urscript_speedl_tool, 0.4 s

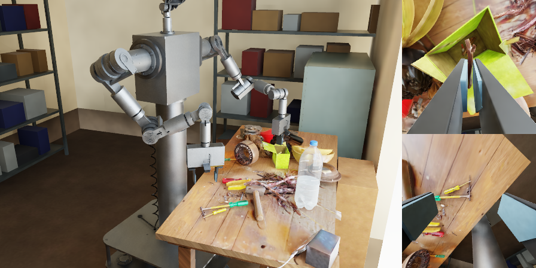R 17 695 1358, 0 100 0, -98 0 -18, 82. L 442 741 1896, 0 100 0, -56 0 -83, 5. Base. Camera 879, 0 34 94, 100 0 0

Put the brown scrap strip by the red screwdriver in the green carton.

speedl(in_tool([0.000, 0.000, 0.000, 0.00, 0.00, 0.00]), a=5) # right
rq_move(0) # right
speedl(in_tool([0.014, -0.025, 0.154, 0.00, 0.02, 0.00]), a=5) # left
rq_move(249) # left
set_base([0.000, 0.000, 0.000])
